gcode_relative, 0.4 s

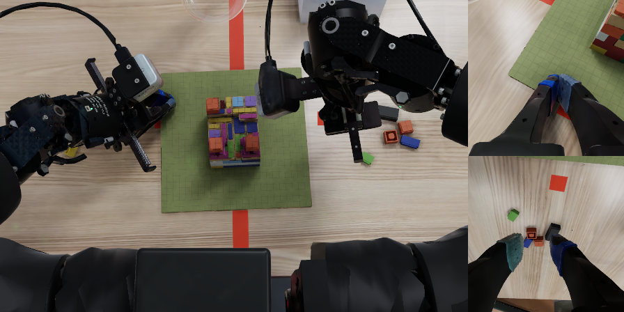R 269 -135 84, 1 -18 -98, 100 8 0, 23. L 315 86 13, 38 -69 -61, -88 -47 0, 0. Camera -15 -2 849, 29 1 -96, -3 -100 -1

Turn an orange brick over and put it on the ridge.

T1 G91 G1 X-6.6 Y-53.7 Z-30.1 A-16.8 B-1.4 C1.8 S23.4
